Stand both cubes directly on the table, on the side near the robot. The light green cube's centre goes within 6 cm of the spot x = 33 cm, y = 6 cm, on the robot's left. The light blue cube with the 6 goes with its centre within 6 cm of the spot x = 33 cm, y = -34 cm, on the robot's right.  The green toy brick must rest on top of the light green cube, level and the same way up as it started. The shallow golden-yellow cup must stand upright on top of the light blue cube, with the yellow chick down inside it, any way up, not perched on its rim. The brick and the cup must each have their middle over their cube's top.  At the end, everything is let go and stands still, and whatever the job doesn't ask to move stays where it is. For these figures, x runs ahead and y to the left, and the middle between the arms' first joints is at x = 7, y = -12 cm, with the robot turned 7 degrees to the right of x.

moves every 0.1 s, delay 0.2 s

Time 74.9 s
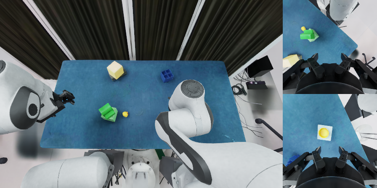C568 R538679294502600501448502415066e560547202 L412652293501600500421500439085e440563179

R448510506499493502500
R455510506499494502500
R453511507499494503500
R451512508500493503500
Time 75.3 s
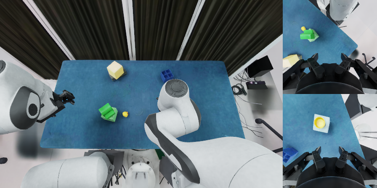C568 R527679295503600500455501411066e558546206 L412652293501600500421500439085e440563179

R447513509500492503500
R454513508500494503500
R453514508500493502500
R452515509500493502500
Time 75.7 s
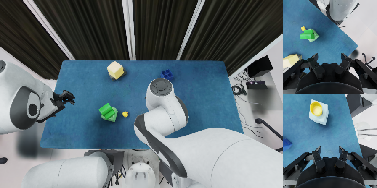C568 R515681296502600499461500408066e556546213 L412652293501600500421500439085e440563179

R448516509501492502500
R455514508501493502500
R453516507500493502500
R451517508500493503500
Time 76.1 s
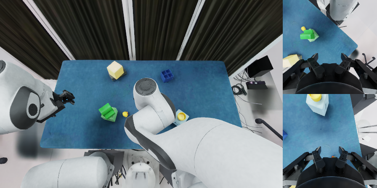C568 R504683297502600500468500405066e553546221 L412652293501600500421500439085e440563179

R448518508500492503500
R453517507500493503500
R457518505499494503500
R462519505499495503500
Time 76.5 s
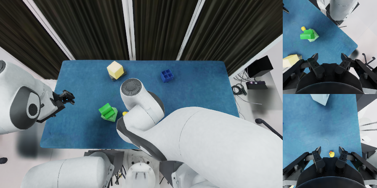C568 R493685298503600500475501403066e550548230 L412652293501600500421500439085e440563179

R466518505499495503500
R470517504500496503500
R473516503500496503500
R476514502500497503500
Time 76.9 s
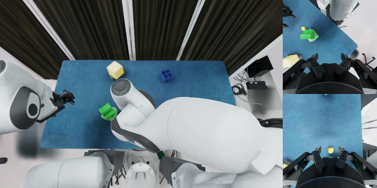C568 R484689299503600500480500402066e547550238 L412652293501600500421500439085e440563179

R478512502500497504500
R480511502500498504500
R481510502500498503500
R481510502500498503500
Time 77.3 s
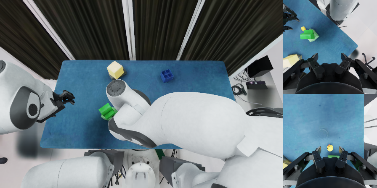C568 R480691300503600500483500402066e546552242 L412652293501600500421500439085e440563179

R483509502500498503500
R486508502500499503500
R489507501
R490506501
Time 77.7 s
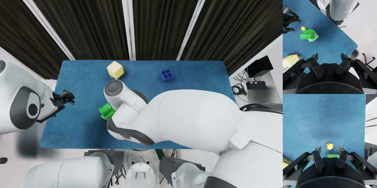C568 R478692300503600499484500401066e545553244 L412652293501600500421500439085e440563179

R491506501
R491506501
R492505501
R495504501
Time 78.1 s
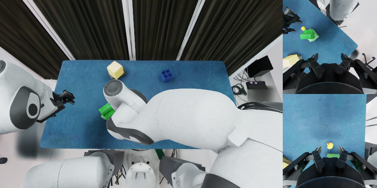C568 R477693300502600499484500401066e544554245 L412652293501600500421500439085e440563179

R497502501
hold
hold
hold
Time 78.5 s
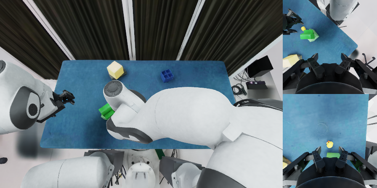C568 R475694300500600499485499401066e544554246 L412652293501600500421500439085e440563179

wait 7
R502508499500500500494
R503515499500500500494
R503521499
R502522498
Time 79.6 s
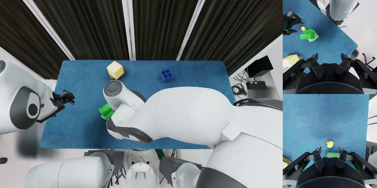C568 R475694301500600500485500401061e543555247 L412652293501600500421500439085e440563179

R501522497
R500519497
R499516497
R499515498
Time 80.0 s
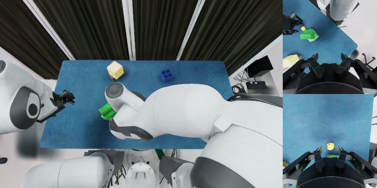C568 R476699301501600500485500401059e542556250 L412652293501600500421500439085e440563179

R499514499
R499514499
R499512499
R498509499
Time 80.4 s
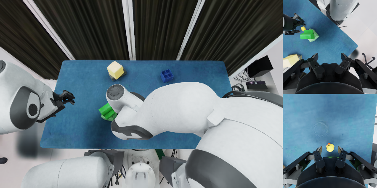C568 R476703300501600500485500401059e541558252 L412652293501600500421500439085e440563179

R498506500
R498504500
R498503501
R498503501
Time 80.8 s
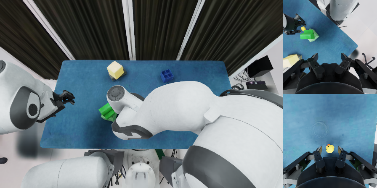C568 R476704300501600500485500401059e541559253 L412652293501600500421500439085e440563179

R498503500
R499503500
R499502500
hold
hold
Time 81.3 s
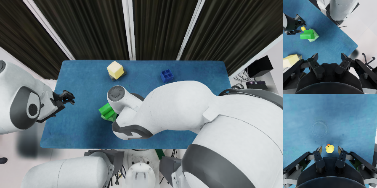C568 R476705300500600499485499401059e540559254 L412652293501600500421500439085e440563179

hold
hold
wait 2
R500500500500499500460
R500500500500499500460
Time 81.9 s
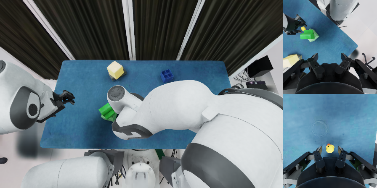C568 R475705300500600499484499401059e540559254 L412652293501600500421500439085e440563179

R500500500500500500460
R500499500500500500460
R500499500500500500464
R501500500500500500469
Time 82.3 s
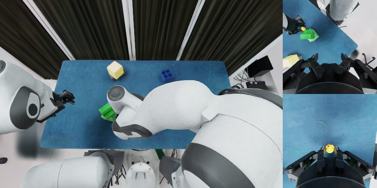C568 R475705300500600500485500401033e540559254 L412652293501600500421500439085e440563179

R501475500500500500469
R501451500500500500469
R501452499
R505460498
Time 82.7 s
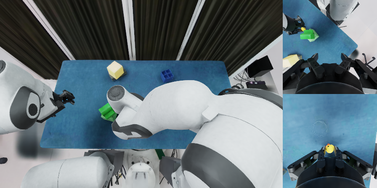C568 R475704300499600500484500401031e541559253 L412652293501600500421500439085e440563179

R508475495
R509489492498499498490
R510496491498499498490
R510497491498499498490
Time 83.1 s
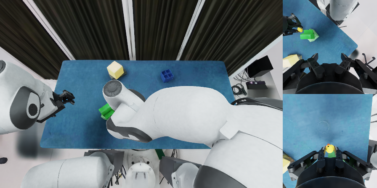C568 R473694302499600502484502401031e543555247 L412652293501600500421500439085e440563179

R508496493
R506495496
R503495498
R501497500
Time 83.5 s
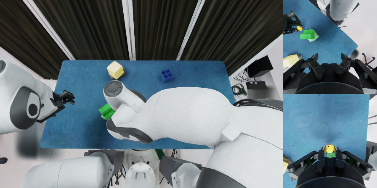C568 R475694300500600500484500401031e544554246 L412652293501600500421500439085e440563179

hold
hold
hold
hold
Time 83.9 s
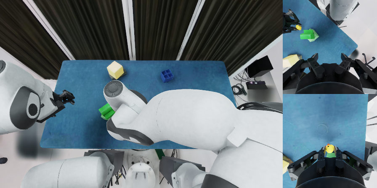C568 R476693300500600500485500401031e544554245 L412652293501600500421500439085e440563179

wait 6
R512494499
R525486498
R537479497
R535478497
R540477495
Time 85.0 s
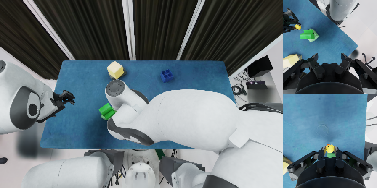C568 R478692300500600499484499401031e545553243 L412652293501600500421500439085e440563179

R543478492
R549479491
R543482492
R545483493
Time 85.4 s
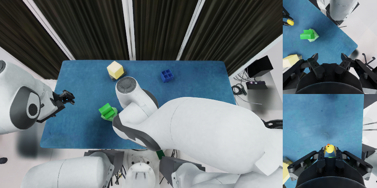C568 R488688300499600498484498401031e549550235 L412652293501600500421500439085e440563179

R547483493
R551483493
R544485495
R545485495
